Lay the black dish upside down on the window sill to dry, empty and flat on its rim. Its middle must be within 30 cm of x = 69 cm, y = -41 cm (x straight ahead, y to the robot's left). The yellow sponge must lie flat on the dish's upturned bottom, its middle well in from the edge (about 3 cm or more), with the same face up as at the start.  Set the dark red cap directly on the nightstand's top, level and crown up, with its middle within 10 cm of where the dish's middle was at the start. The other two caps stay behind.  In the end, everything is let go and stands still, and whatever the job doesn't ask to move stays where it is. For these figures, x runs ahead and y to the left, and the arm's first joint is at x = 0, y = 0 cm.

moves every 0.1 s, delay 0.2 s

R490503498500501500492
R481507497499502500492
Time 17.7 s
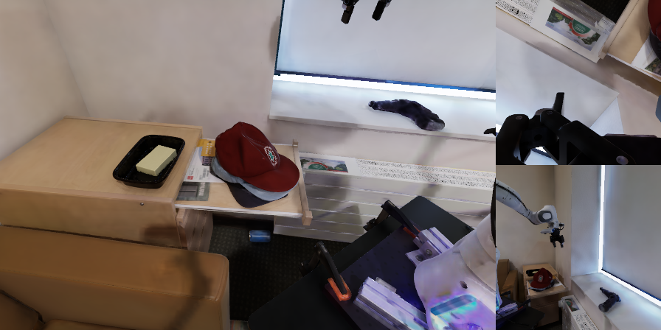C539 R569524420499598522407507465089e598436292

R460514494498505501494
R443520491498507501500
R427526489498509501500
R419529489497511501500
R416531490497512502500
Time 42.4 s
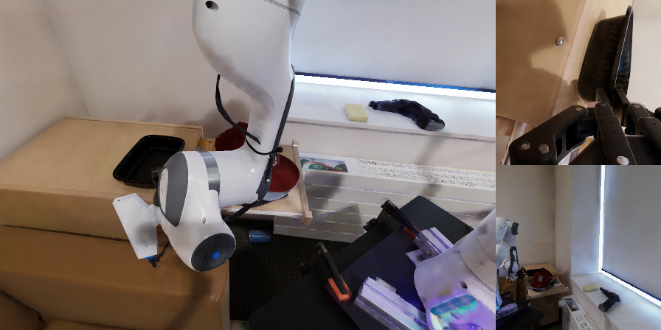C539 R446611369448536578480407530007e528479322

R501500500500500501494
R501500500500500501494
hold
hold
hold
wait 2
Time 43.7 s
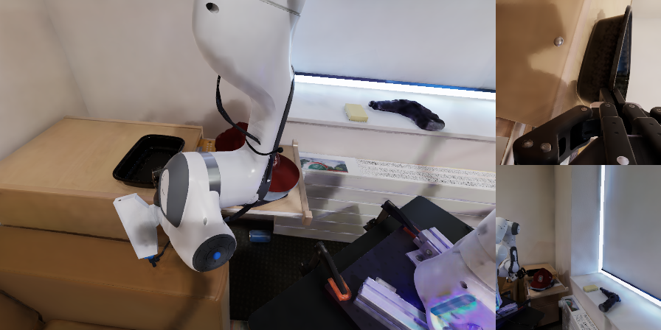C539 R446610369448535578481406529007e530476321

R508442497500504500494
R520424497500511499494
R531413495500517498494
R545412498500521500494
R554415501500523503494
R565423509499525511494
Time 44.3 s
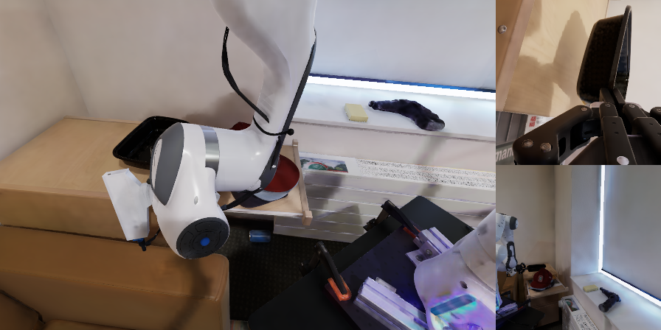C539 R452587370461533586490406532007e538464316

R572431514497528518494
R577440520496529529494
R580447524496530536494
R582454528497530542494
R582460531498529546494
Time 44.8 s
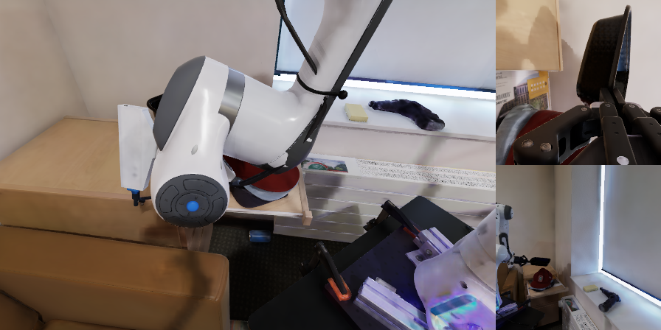C539 R473568377481528594524408533007e552450310

R580466533499528549494
R578470534500526551494
R577474535502525552494
R574477536504523552494
R570481538506520553494
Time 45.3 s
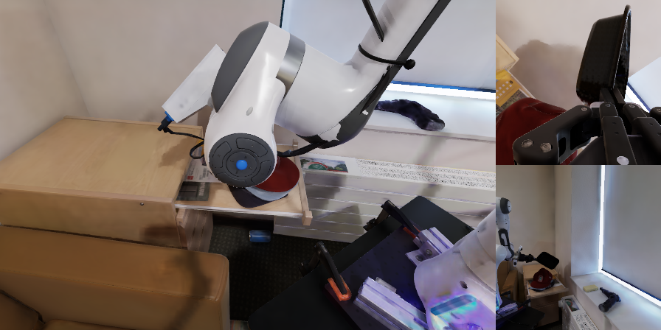C539 R505558392500522598584447512007e565443308

R567484541507518553494
R566488544509516554494
R565491546509515554494
R563495548510514555494
R562498549511513555494
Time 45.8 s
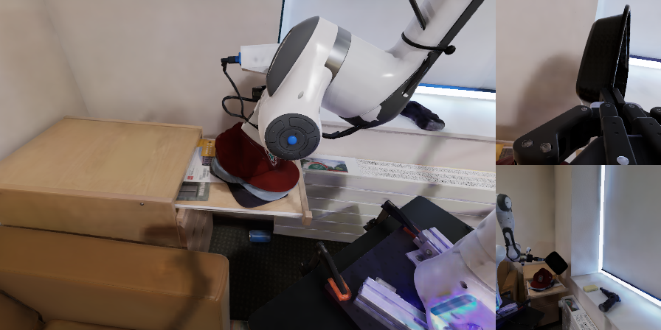C539 R530557408510516598599511488007e572441311

R560504553511511555494
R558510556512510554494
R555517561512509553494
R552521565512508552494
R546527570511507549494
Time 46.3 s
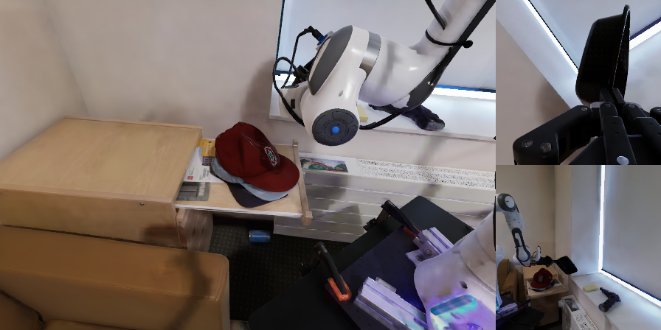C539 R554559427514510598566573483007e574444321

R542531574511506547494
R536536578510504542494
R531541580509503538494
R523546575507502529494
R517549570505502522494
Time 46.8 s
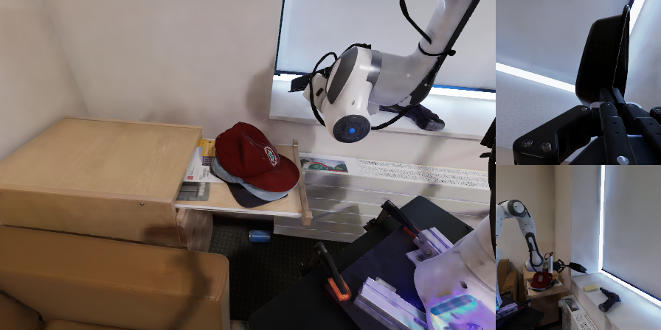C539 R571570450515507599515598490007e572455339

R509549553502501514494
R502548540500500508494
R498546526499500505494e482541527
R496544518498500503494e481537521
R496539514496500501494
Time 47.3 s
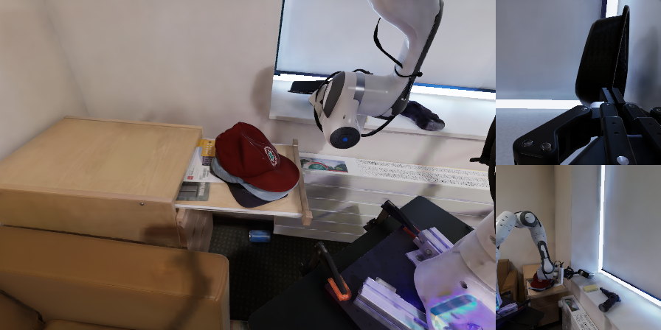C539 R576588463515508598499600492007e570469354

R496536512495500500494
R496531511494501500494
R497528510493501501495
R498525508490501501495e489510502
R499522507488501501495e491505499
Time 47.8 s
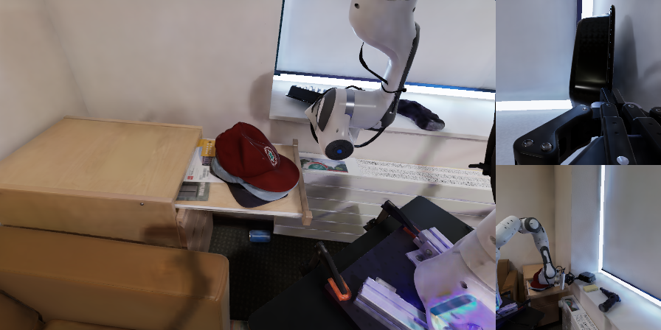C539 R575599465514514598497599487006e567477359

R499516506486501501494
R497512505484501502494
R497508504481501502514
R497503503480500502507
R497499503478500502506
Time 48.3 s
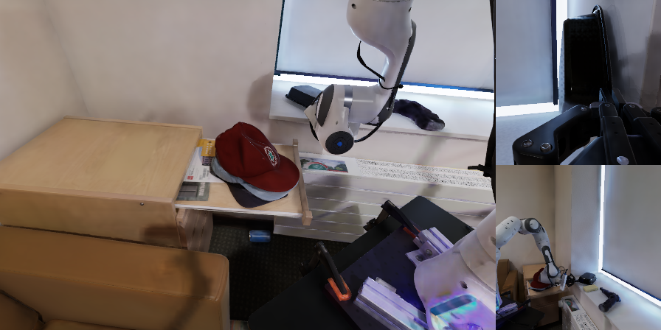C539 R575605466515530594494595471013e567476359

R497499502477499502500
R497498502479499501500
R497497503480498501500
R497496503486498500500
R497495504492498499500
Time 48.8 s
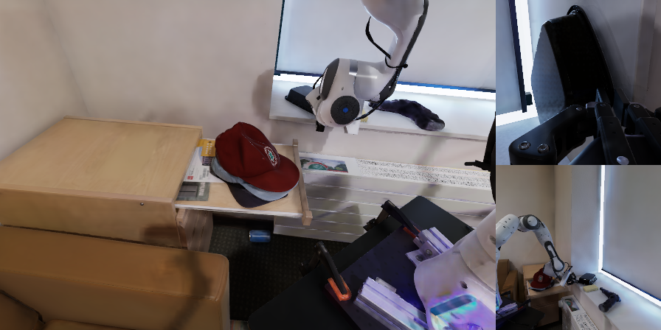C539 R575606465514552585489586449014e571473357

R497495504496498498500
R495495504498498498500
R495494504
R495494504
R496494504
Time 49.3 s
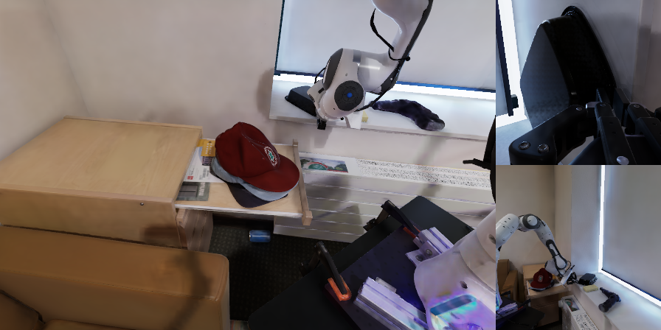C539 R575607465513557581490582444014e572472358

R497495503
R499496502
R501497500
R501498499
R502499499
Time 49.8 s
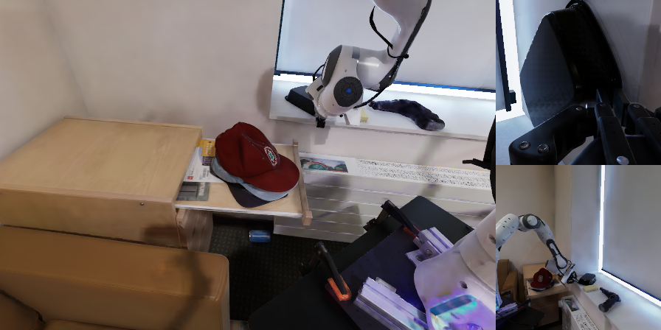C539 R574605466512557581492582443014e572472358

R502500499
R501500498
R501500498
hold
hold
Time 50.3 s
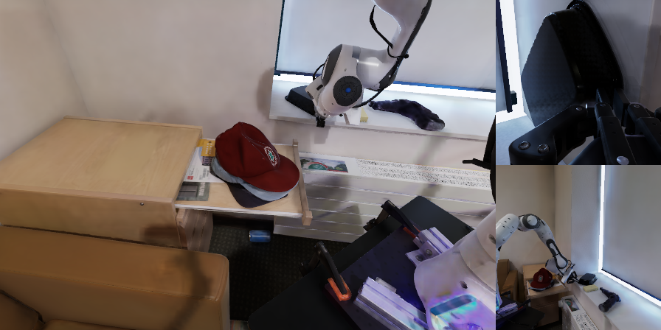C539 R574605466513557581491582443014e573472357

hold
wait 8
R499494494
R498488487
R501473481501508501500
R503460477503516502500
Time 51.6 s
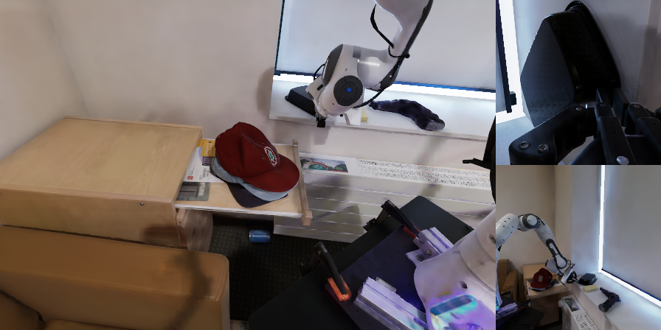C539 R575604464514558580490582443014e572469355

R512450481503528502540
R518449486503533502540
R517460491503528502540
R526466497500531503540
R534471501498534504540
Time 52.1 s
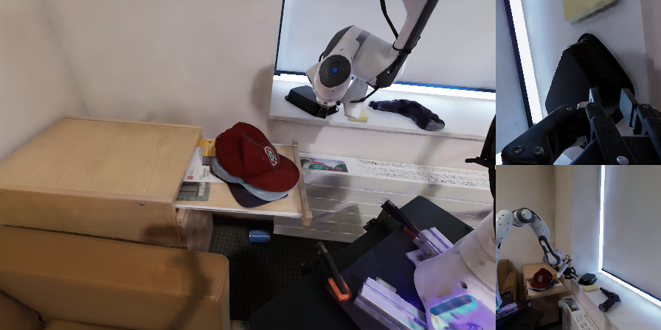C539 R579590460536557574471582450038e571462348

R530479503497527503540
R532480509495529506533
R536481514494532509523
R542484520491536514513
R542487525490536519500
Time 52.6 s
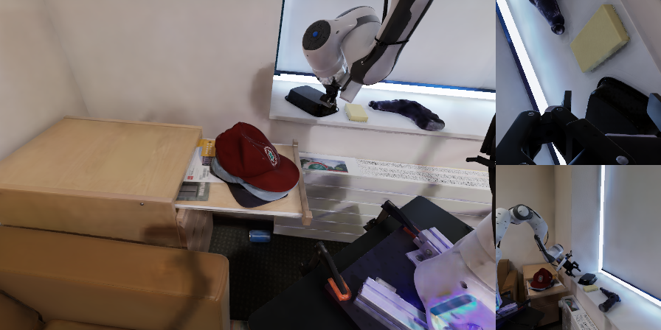C539 R592582459557565550446576463087e574458346

R540495527489534524500
R537502529490532528500
R531512530490529532500
R526519531491527534500
R519524530493523536500
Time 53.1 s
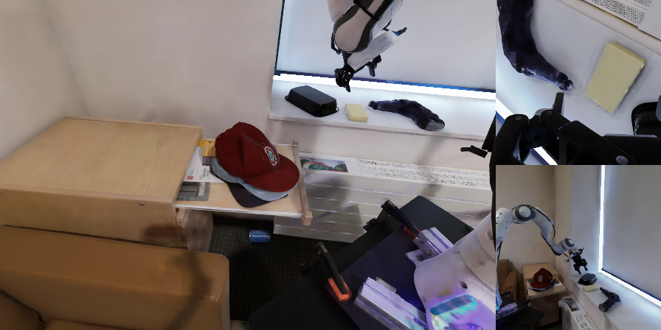C539 R609576464546587514413548487090e586461350

R513527529494520536500
R507526526496515531500
R502523522497512525500
R497519518498507515500
R492515513498504508500
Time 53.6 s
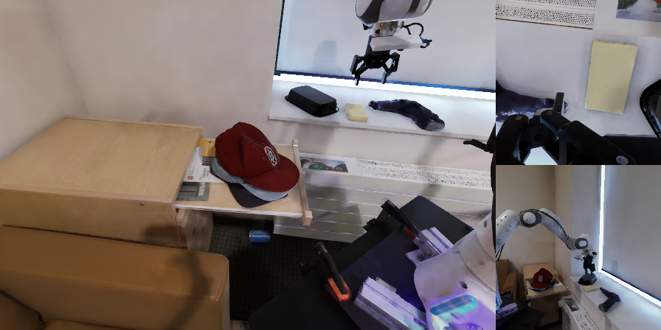C539 R618580470507600502401507509090e600468357

R490512510498502503500
R490510507498501502500
R493509506
R496510505
R498509505
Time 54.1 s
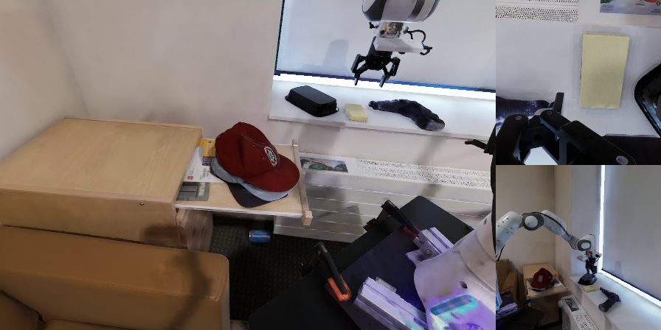C539 R616582472500600501401500511090e605472360

R499507504
R500503503
hold
R500498500
R500498499
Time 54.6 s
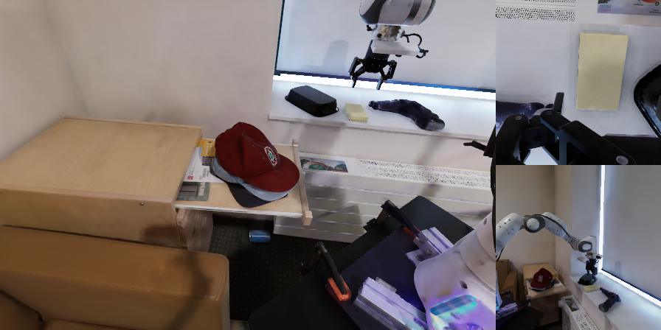C539 R616585474500600500401500511090e605474362

R500498498
R500499498
R500499498
R500499498
R500499498
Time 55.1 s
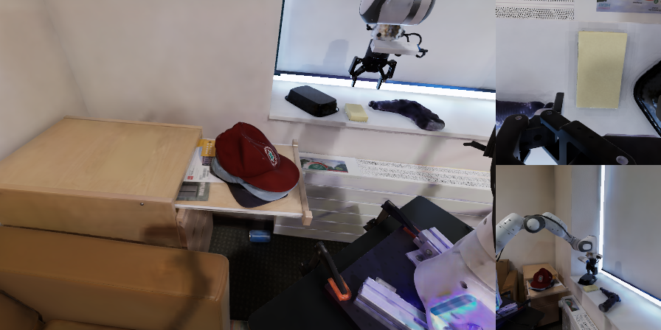C539 R616584474500600500401500512090e605475362

R500499498
R501499498
R501499498
R501499498
R501499498
R501499498
R501499498
R501499498
R500507498
R500515499
R500531502
R500545506
R501555509
R501559511
R502552511
R502542510
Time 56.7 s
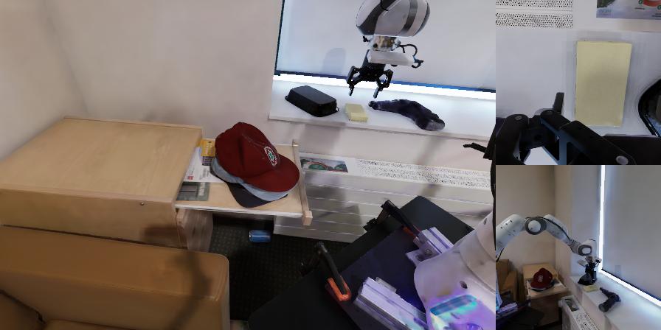C539 R615598471499600498401499512090e605479364

R502530510
R502521510503500499500e497516508
R502514510503500499500e497512506
R502510510
R502508510
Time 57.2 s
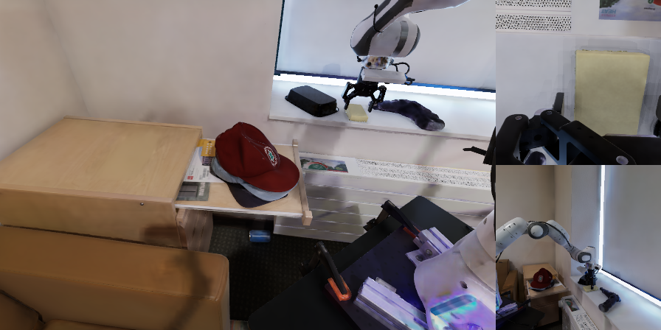C539 R615607471499600498401499512090e606484367

R502507510
R502507510
R502507508
R501506507
R499503506
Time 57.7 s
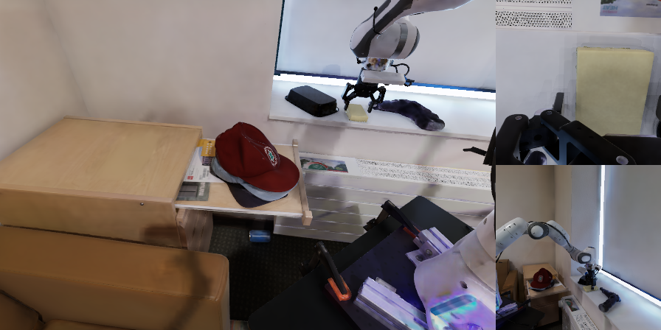C539 R615608472500600499401500512090e606485367

R499501504
R499499502
hold
hold
R501499498
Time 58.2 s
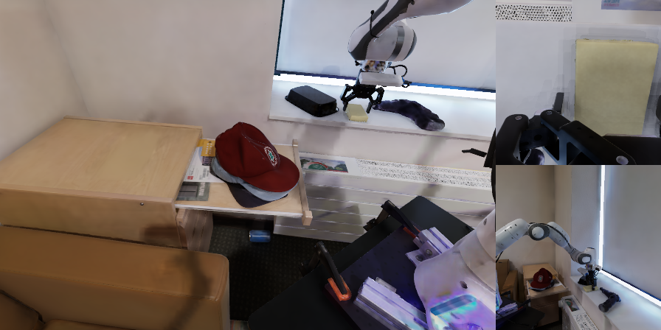C539 R615609474500600501401500512090e605486368

R500500498
R500500498
R500500498
R500500498
R500500498
R500500498
R500500498
R500500498
R500500498
hold
R500500499499500500460
R500499499500500500460
R500499500500500500460
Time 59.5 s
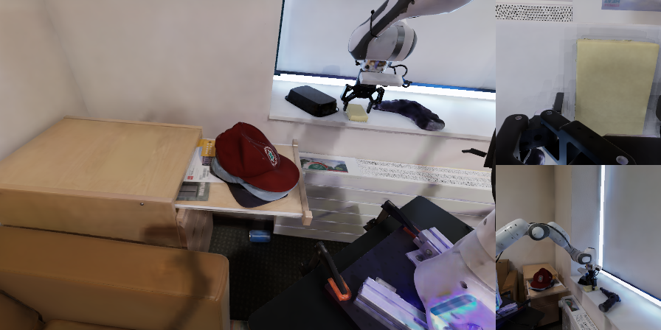C539 R615609473500600500401500512087e605486368

R500499500500500500465
R500499500500500500475
R500499500500500500483
R500499500500500500483
R500499500500500500483
